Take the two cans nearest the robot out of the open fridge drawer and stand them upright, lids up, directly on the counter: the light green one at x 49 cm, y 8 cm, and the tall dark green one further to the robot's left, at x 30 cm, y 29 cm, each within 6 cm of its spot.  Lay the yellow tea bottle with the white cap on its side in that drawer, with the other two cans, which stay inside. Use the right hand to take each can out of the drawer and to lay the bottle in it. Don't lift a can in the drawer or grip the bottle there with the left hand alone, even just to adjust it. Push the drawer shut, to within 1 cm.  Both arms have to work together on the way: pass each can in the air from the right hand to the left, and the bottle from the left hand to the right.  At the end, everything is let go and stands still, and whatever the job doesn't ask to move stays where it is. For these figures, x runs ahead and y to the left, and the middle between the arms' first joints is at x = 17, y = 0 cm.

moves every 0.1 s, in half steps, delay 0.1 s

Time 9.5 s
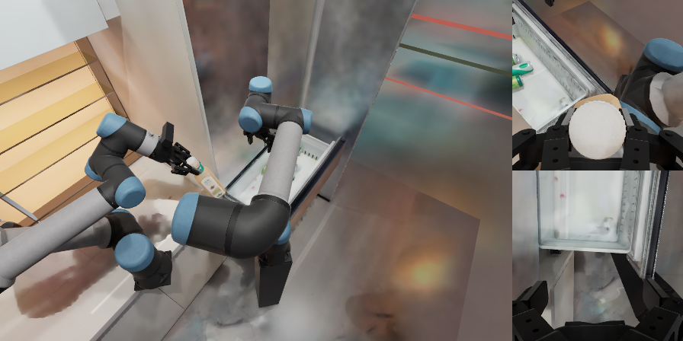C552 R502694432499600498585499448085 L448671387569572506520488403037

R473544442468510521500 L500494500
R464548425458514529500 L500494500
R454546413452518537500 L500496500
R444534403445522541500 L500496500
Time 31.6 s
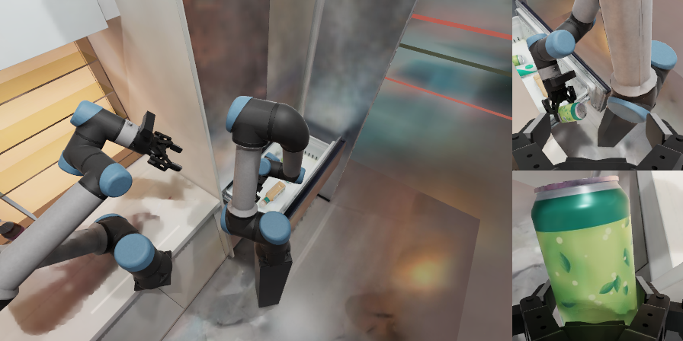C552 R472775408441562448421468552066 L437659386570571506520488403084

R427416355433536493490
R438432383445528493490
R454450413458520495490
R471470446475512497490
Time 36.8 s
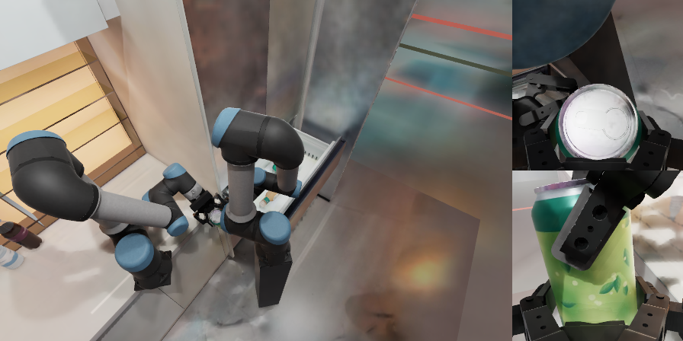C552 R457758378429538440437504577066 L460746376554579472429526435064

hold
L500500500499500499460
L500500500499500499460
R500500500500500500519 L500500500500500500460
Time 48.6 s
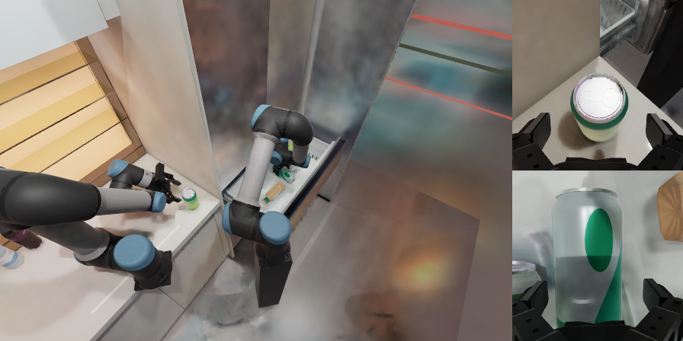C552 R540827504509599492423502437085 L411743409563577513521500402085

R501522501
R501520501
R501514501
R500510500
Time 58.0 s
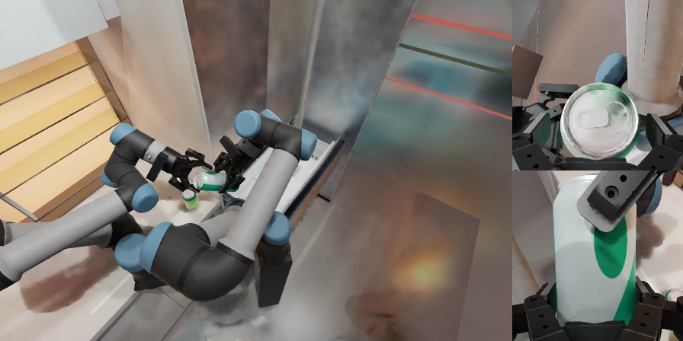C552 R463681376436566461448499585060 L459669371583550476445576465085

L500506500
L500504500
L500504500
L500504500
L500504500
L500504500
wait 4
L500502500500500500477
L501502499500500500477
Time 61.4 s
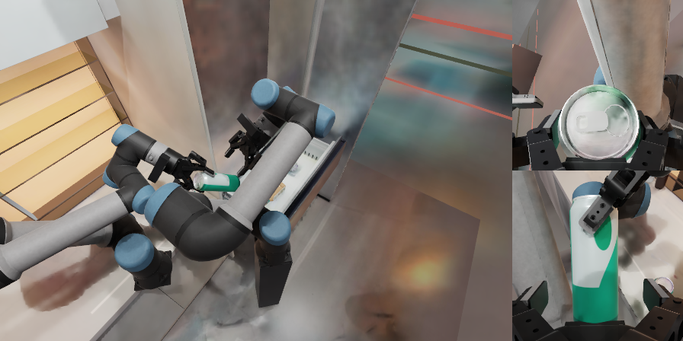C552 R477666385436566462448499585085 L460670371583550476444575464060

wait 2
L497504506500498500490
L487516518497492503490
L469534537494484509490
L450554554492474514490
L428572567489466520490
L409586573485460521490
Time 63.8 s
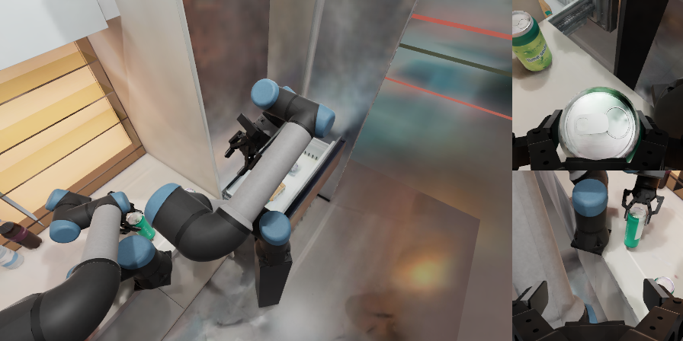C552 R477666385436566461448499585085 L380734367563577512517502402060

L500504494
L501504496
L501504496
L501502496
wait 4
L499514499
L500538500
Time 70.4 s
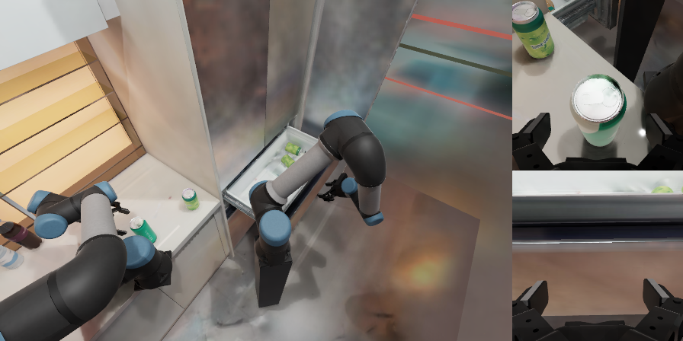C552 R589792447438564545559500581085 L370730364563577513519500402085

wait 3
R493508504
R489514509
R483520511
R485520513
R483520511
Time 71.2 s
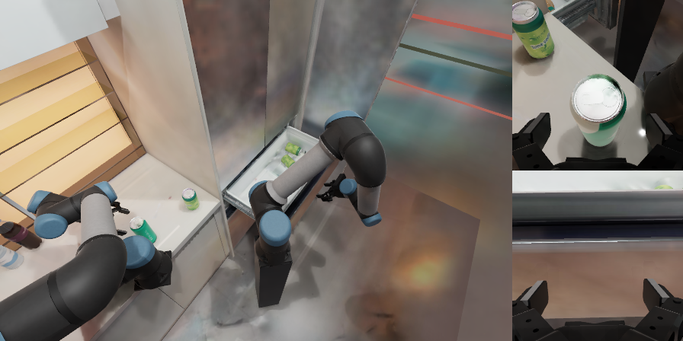C552 R587794448438564545559500581085 L370730364563577513519500402085

R485520513
R483520511
R482520513
R483520511
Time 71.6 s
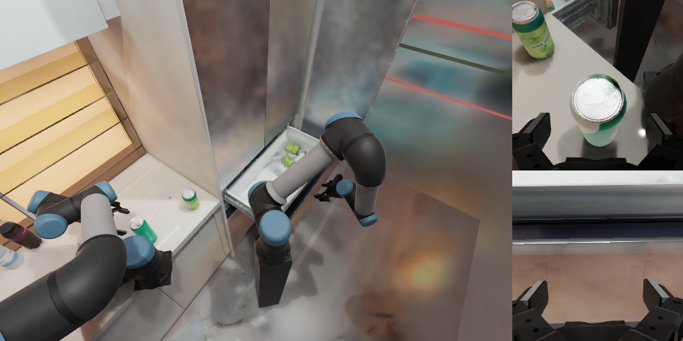C552 R584798450438564545559500581085 L370730364563577513519500402085

R483520511
R479512516
R473504519
R470500521
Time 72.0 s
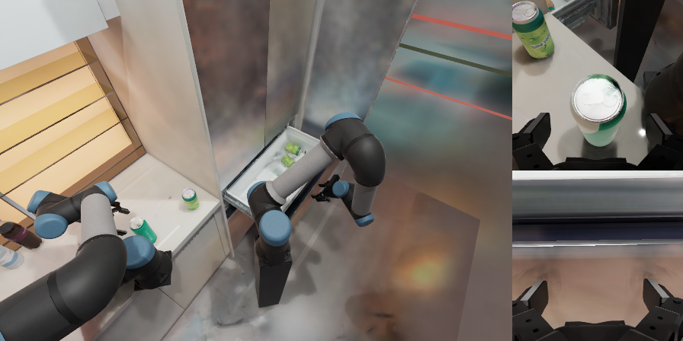C552 R581801452438564545559500581085 L370730364563577513519500402085

R478500517
R478500517
R476500519
R470500521
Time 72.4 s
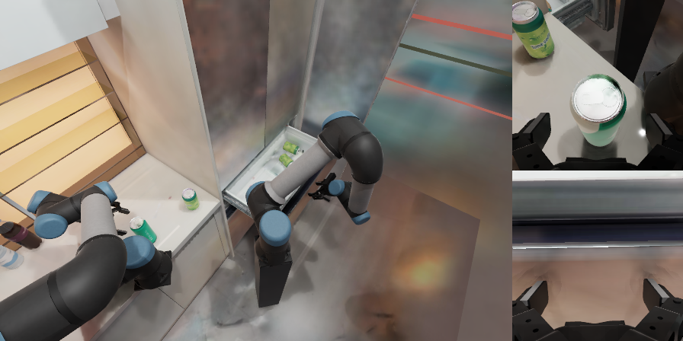C552 R577801455438564545559500581085 L370730364563577513519500402085

R469500523
R470500521
R470500521
R470500521
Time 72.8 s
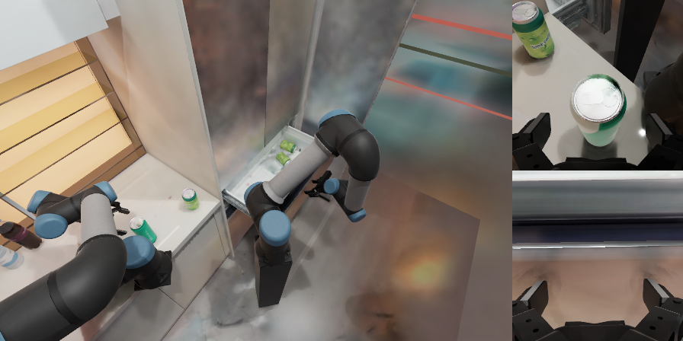C552 R572801459438564545559500581085 L370730364563577513519500402085

R470500521
R470500521
R470500521
R469500520
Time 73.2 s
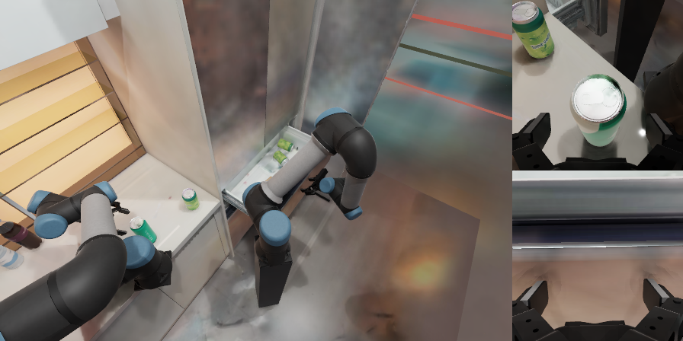C552 R567801462438564545559500581085 L370730364563577513519500402085

R469500520
R470500521
R470500521
R470500521
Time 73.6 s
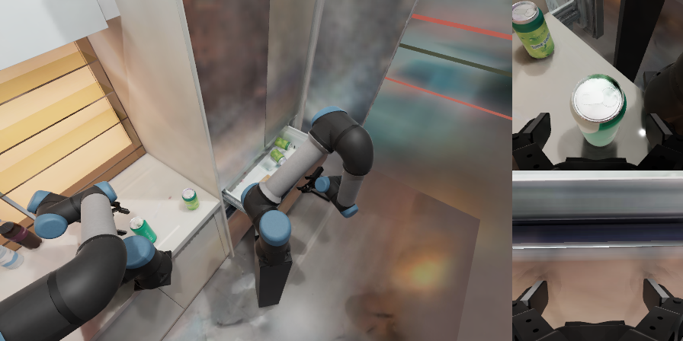C552 R562801466438564545559500581085 L370730364563577513519500402085

R469500520
R469500520
R469500520
R469500520
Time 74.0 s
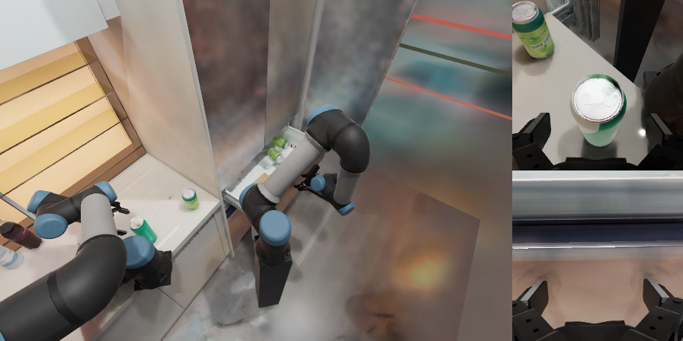C552 R558801469438564545559499581085 L370730364563577513519500402085

R469500520
R469500520
R469500520
R469500520
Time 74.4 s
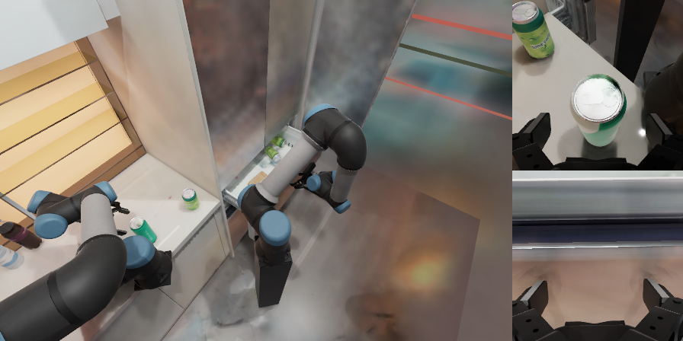C552 R553801473438564545559499581085 L370730364563577513519500402085

R469500520
R469500520
R469500520
R469500520
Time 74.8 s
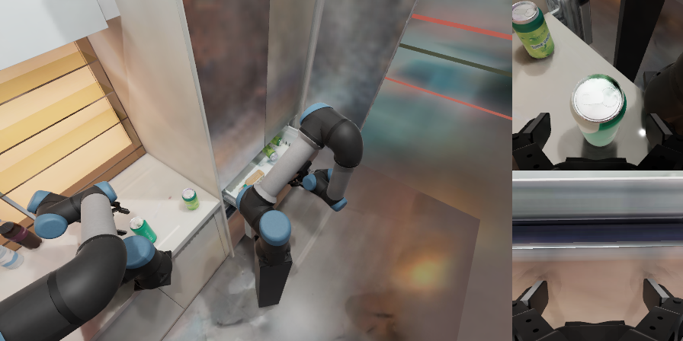C552 R548801476438564545559499581085 L370730364563577513519500402085

R469500520
R469500520
R469500520
R469500520
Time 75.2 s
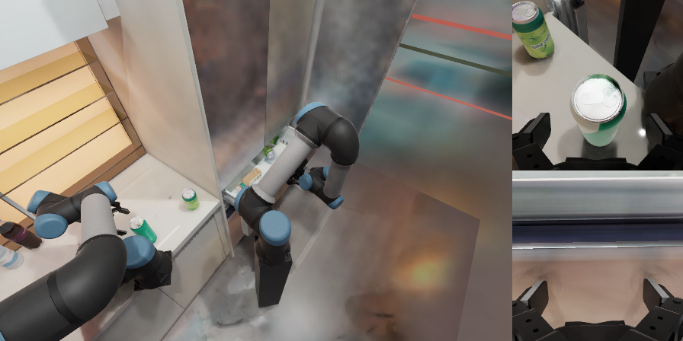C552 R543801480438564545559500581085 L370730364563577513519500402085

R470500521
R470500521
R470500521
R470500521
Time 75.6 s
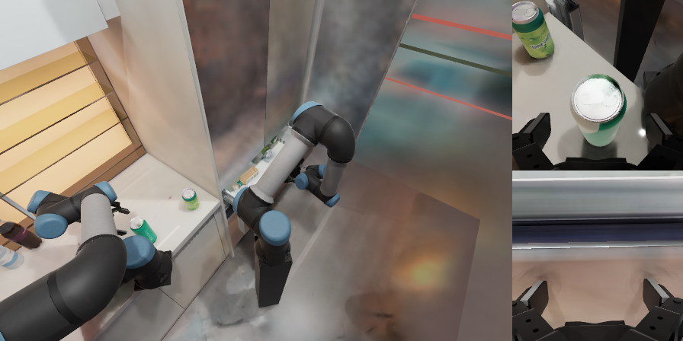C552 R538801483438564545559500581085 L370730364563577513519500402085

R470500521
R470500521
R470500521
R470500521
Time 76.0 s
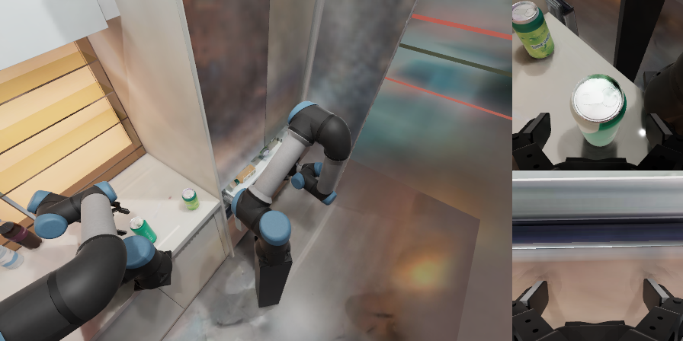C552 R533801486438564545559500581085 L370730364563577513519500402085

R470500521
R470500521
R470500521
R470500521
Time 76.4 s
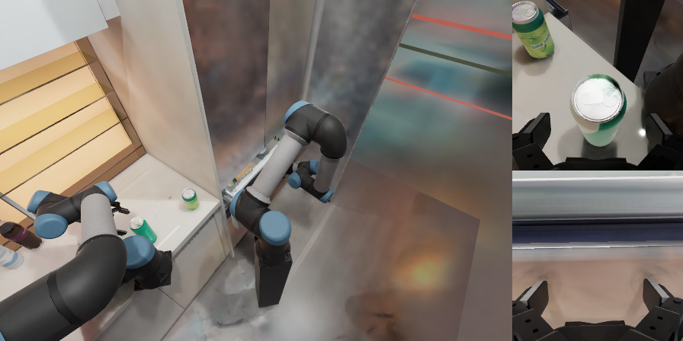C552 R528801490438564545559500581085 L370730364563577513519500402085

R470500521
R472500523
R472500523
R470500521
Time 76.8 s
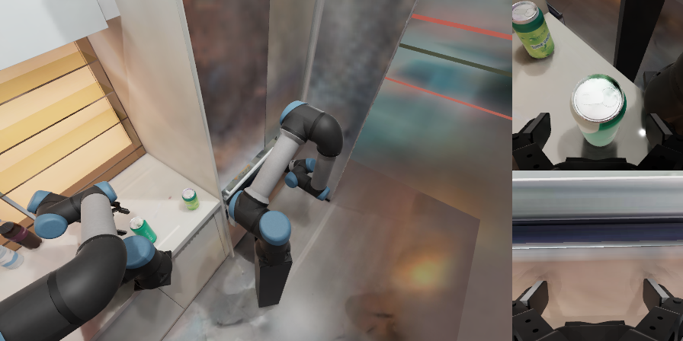C552 R523801494438564545559500581085 L370730364563577513519500402085

R470500521
R470500521
R470500521
R470500521
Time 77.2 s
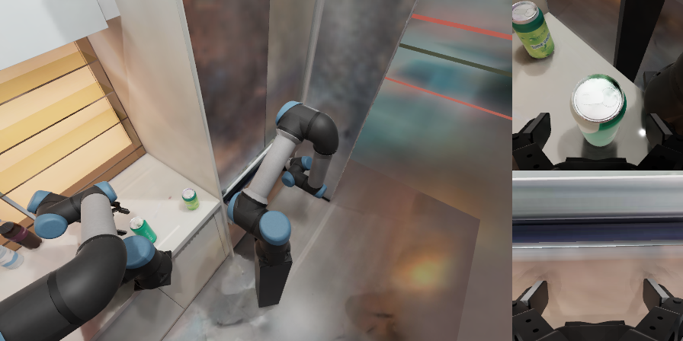C552 R518801497438564545559500581085 L370730364563577513519500402085

R470500521
R470500521
R472500520
R472500520
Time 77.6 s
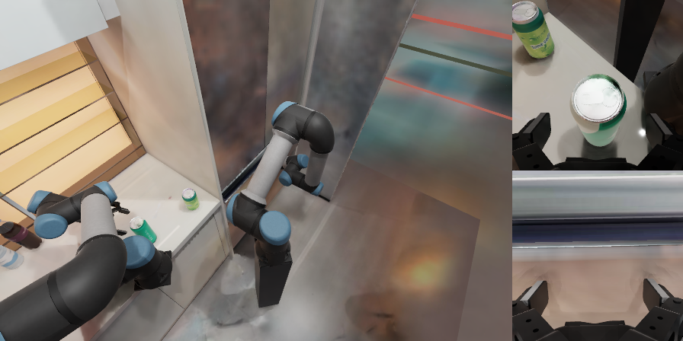C552 R513801501438564545559500581085 L370730364563577513519500402085

R472500520
R473500521
R476500519
R482500516
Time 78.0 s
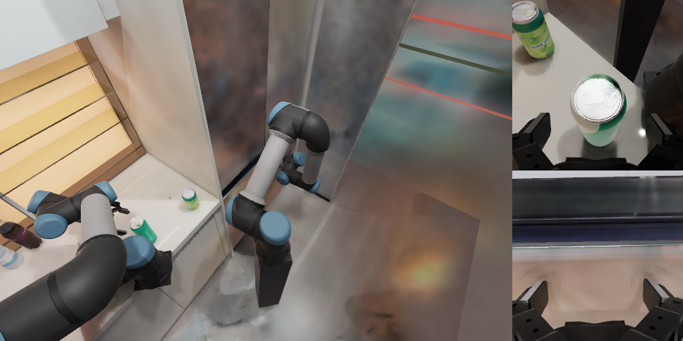C552 R509801504438564545559500581085 L370730364563577513519500402085

R486500511
R490502507
R493502507
R496502504
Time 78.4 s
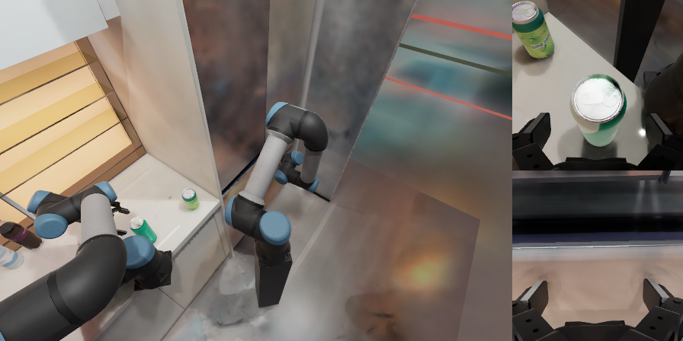C552 R507801505438564545559500581085 L370730364563577513519500402085

R497500503
R504490499
R508480494
R513470493
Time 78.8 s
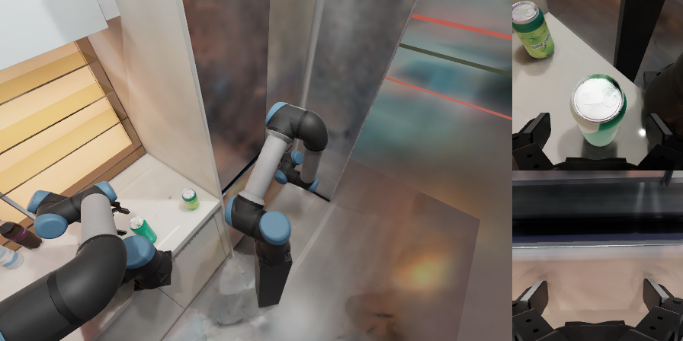C552 R506800505438564545559500581085 L370730364563577513519500402085

R514468491
R515466493
R515466493
R514466494
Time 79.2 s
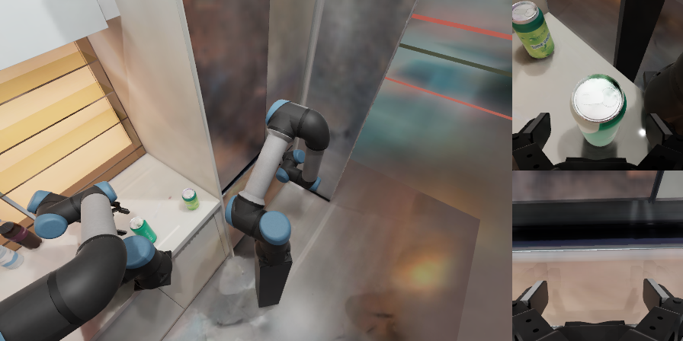C552 R509795503438564545559500581085 L370730364563577513519500402085

R514466494
R510476496
R506486500
R501496501
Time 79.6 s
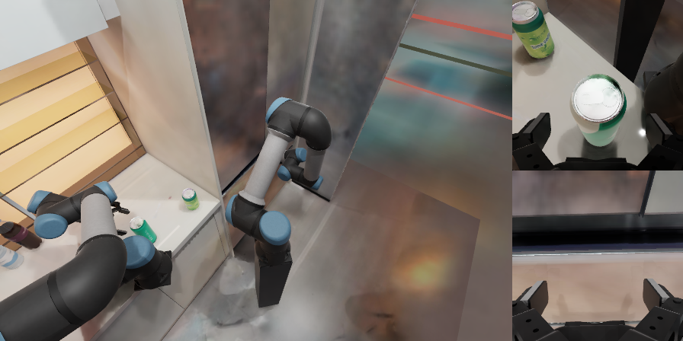C552 R511791502438564545559500581085 L370730364563577513519500402085

R501496504
R501496504
R501496504
R501496501
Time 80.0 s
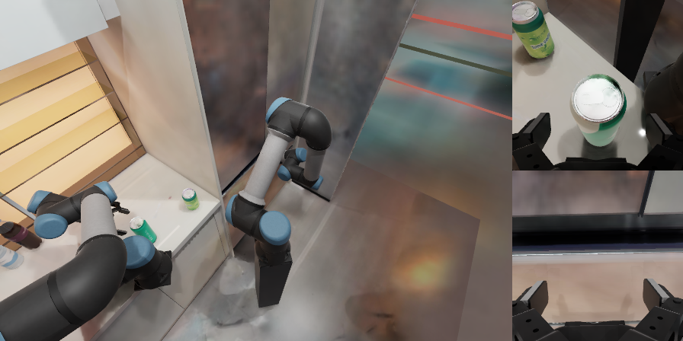C552 R511791502438564545559500581085 L370730364563577513519500402085

R501496501
R501496501
R500496503
R500496503
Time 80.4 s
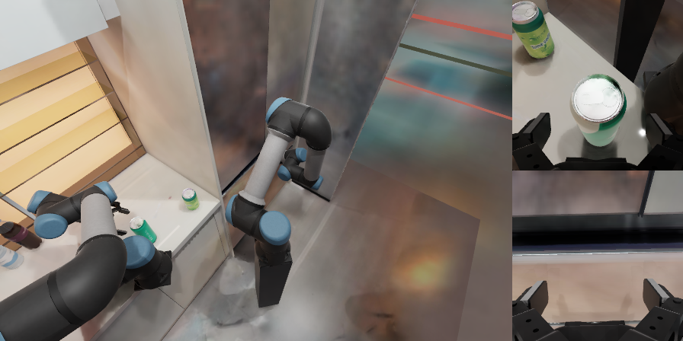C552 R511791502438564545559500581085 L370730364563577513519500402085

hold
hold
hold
hold
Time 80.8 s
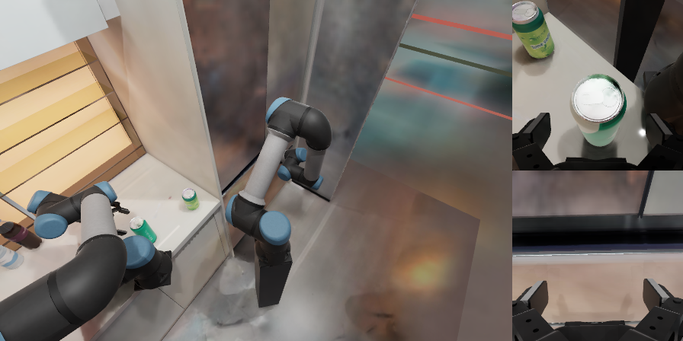C552 R511791502438564545559500581085 L370730364563577513519500402085

done
